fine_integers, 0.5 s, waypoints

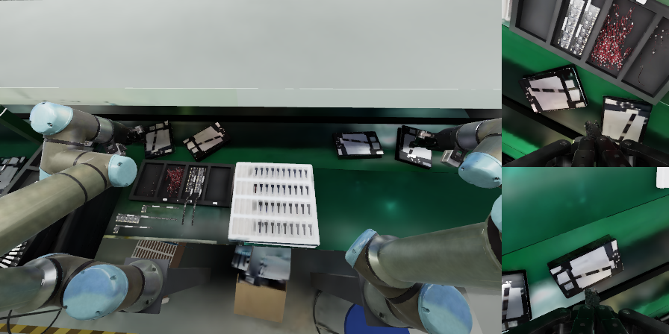R 501 -561 278, 45 14 -88, 28 91 30, 0. L 490 465 298, 43 -11 -89, -34 90 -27, 1. Camera 70 9 907, 45 5 -89, 4 -100 -3
50108,-56090,27788,4820,26409,3195,10,48967,46470,29833,-5507,26527,-2770,59

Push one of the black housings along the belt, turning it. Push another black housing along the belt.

57970,-60764,13709,7246,26019,4889,18,55953,46610,16005,-8365,26062,-4149,22
